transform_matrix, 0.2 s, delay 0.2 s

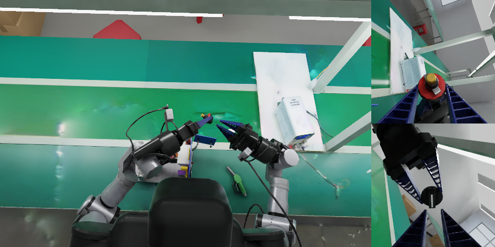R 438 -144 324, 34 89 31, 36 -43 83, 23. L 449 -94 339, 65 -75 -13, -12 -27 96, 41. Camera 30 -11 1227, 41 0 -91, 3 -100 1
right matrix: -0.868 0.365 0.337 0.438 0.166 -0.426 0.889 -0.144 0.468 0.828 0.309 0.324; gripper: 0.023
left matrix: 0.751 -0.121 0.649 0.449 0.605 -0.269 -0.750 -0.094 0.265 0.956 -0.128 0.339; gripper: 0.041

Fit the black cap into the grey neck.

right matrix: -0.870 0.365 0.331 0.444 0.163 -0.420 0.893 -0.126 0.465 0.831 0.306 0.330; gripper: 0.022
left matrix: 0.750 -0.122 0.650 0.449 0.605 -0.269 -0.749 -0.094 0.266 0.955 -0.128 0.339; gripper: 0.000
